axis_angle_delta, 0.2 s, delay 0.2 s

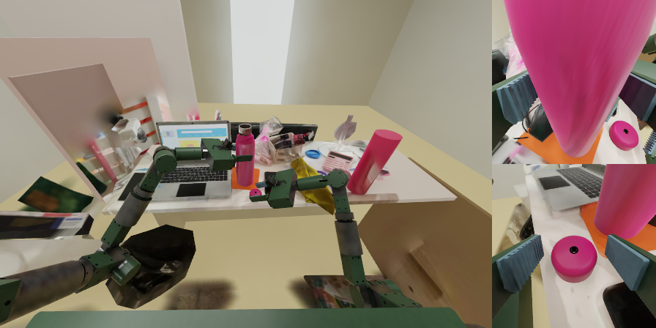R 585 -46 32, 29 82 -50, 94 -33 0, 69. L 675 1 157, 42 -87 -25, -90 -43 0, 74. Base. Head 0 38. Camera 129 2 515, 80 -1 -60, -1 -100 1

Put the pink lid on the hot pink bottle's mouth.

right position: 0.0 0.2 -0.9; rotation: 0.92 -0.31 0.24 0.2; gripper: 2.8
left position: 0.0 0.0 0.0; gripper: 3.3
base: 0.0 0.0 0.0
head: 0.0 -0.1
